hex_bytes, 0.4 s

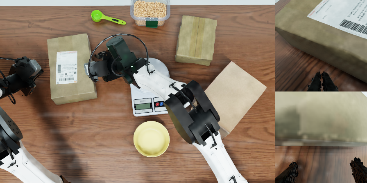R -157 883 434, -68 64 36, -16 -61 77, 54. L -365 861 395, 53 55 64, 63 25 -73, 0. Camera 921, -2 94 35, 100 2 0

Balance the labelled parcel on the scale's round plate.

7FC7FF7FA7FD80880964880B7FD7F38027FF7F4FFF
